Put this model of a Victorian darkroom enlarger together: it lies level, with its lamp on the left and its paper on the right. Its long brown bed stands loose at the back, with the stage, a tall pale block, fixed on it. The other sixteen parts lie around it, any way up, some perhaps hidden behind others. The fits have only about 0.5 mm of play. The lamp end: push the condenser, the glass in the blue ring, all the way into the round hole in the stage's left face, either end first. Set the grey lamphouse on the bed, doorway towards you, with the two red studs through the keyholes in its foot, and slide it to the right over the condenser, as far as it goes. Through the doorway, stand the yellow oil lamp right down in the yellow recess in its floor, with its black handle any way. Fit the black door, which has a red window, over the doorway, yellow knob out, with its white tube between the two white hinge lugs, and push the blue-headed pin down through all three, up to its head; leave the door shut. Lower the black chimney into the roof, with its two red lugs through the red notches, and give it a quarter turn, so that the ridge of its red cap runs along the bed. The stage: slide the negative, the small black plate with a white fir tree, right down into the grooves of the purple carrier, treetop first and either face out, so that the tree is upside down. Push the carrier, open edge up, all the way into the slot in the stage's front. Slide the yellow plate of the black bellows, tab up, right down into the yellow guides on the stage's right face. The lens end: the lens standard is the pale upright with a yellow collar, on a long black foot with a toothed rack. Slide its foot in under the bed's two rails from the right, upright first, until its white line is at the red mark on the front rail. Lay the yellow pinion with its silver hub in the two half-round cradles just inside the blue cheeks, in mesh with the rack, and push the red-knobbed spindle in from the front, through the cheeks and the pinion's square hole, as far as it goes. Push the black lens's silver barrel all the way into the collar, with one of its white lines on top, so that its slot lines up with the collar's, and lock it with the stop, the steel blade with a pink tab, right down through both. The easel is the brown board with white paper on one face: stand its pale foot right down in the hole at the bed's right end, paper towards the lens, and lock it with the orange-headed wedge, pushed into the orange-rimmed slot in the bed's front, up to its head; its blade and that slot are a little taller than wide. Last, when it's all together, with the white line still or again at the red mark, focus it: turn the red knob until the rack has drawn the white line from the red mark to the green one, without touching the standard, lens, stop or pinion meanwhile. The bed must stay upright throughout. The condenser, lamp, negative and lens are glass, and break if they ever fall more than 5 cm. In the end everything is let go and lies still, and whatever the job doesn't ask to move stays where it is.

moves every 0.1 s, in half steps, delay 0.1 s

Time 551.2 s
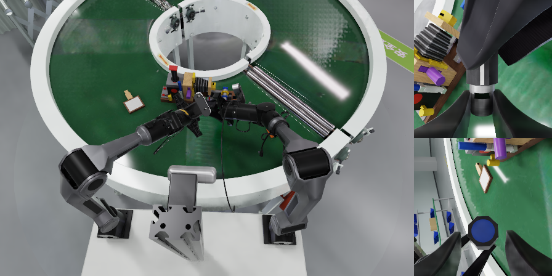C562 R501689382416540537538592488042 L492693381527571565550547427022

R494504510
R498502508
R500500506
R500500506
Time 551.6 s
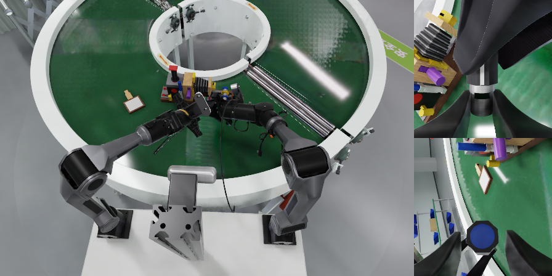C562 R500690383417540538538592487042 L492693381527571565550547427022

R500500506
R500500504
R500500502502500500460
R498500502502500500460
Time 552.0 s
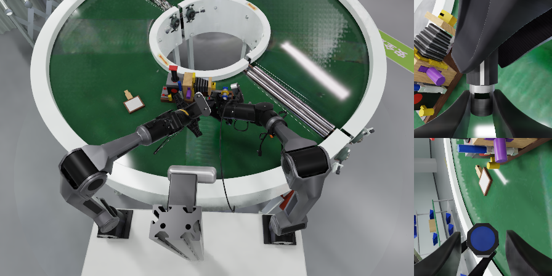C562 R500690383417540539539591488034 L492693381527571565550547427022

R500500500500500500474
R500500500500500500475
R500500500500500500475
R500500500500500500475
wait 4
L500500500500498500515
L500500500500500500515
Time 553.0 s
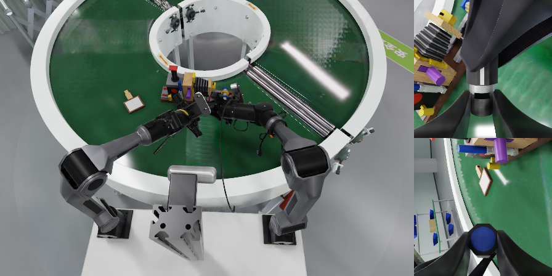C562 R500690383417540539539592488025 L492694381527571565550547427023

L500500502500498500512
hold
hold
hold
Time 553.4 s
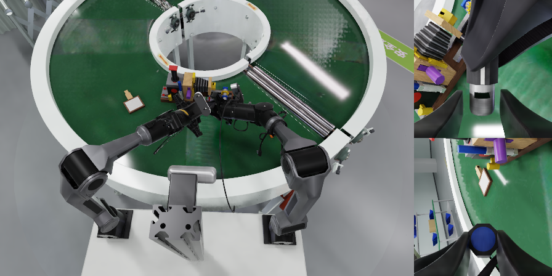C562 R500690383417540539539591489025 L492694381527571565551546428035

hold
hold
hold
hold
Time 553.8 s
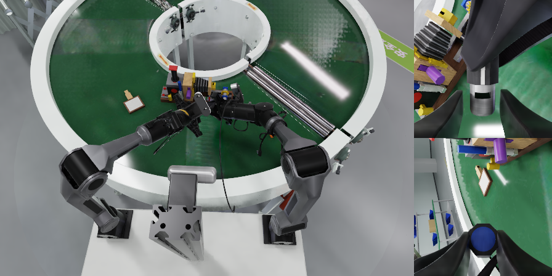C562 R500690383417540539539591489025 L492694381526571565551547428035

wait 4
L497490488
L493482480
L486464463
L480448451
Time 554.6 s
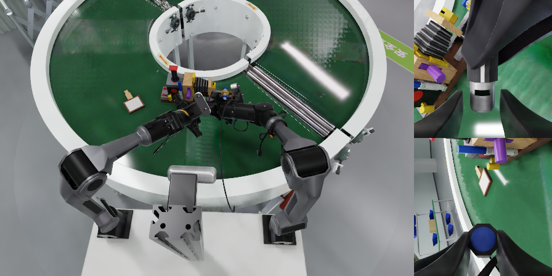C562 R500690383417540539539591489025 L492692380526571565551547428035

L478448451498494490500
L476456457495490482500
L460464466495482472500
L445468471494478466500
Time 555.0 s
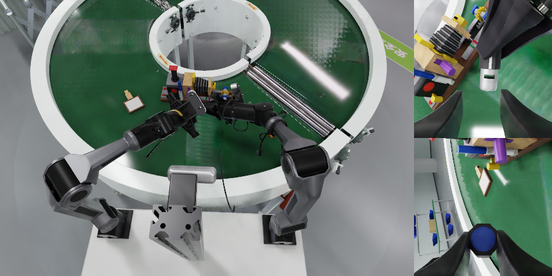C562 R500690383417540539539591489025 L488682374528569567557545431035

R510496496496502500490 L431470473496478464500
R518494491492506500490 L427468475500478464500
R520494491492506500490 L447478481503484470500
R530496501486510503490 L449482480503486472500
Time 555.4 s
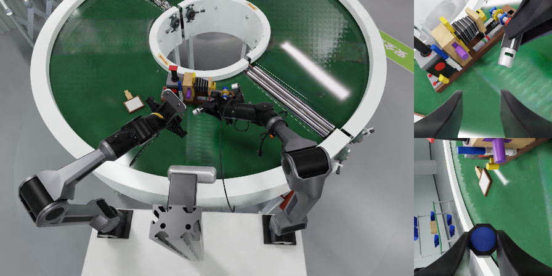C562 R501690383417540539538591486025 L476675369530564571573533440035

R537500512482514503490 L445484477503486472500
R537502516480516503490 L449486478503488474500
R543506530480518505490 L447488477503486474500
R550510546478522505490 L445490473503486472500
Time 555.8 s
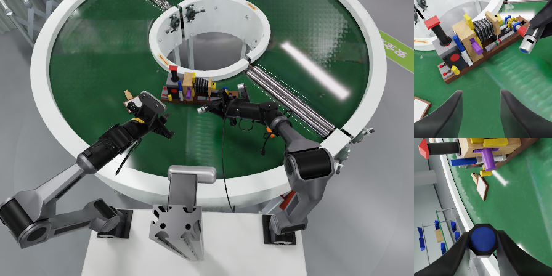C562 R506690385419542541534590474025 L465670365532557576582523448035

R550514548480520505490 L451494476503486474500
R553524554478522505490 L451494476505486474500
R555528557478522507490 L451492476505486474500
R553528558478522507490 L455494478505488474500
